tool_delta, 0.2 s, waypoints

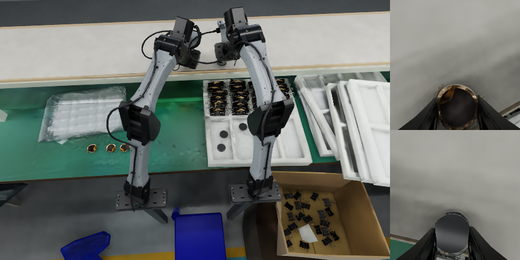R 110 612 675, -17 81 57, 96 0 28, 34. L -18 634 674, 24 77 59, 93 0 -37, 41. Camera 918, 0 88 48, 100 0 0

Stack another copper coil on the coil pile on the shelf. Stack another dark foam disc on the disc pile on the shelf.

R496500513500497500512 L500499501500500500512
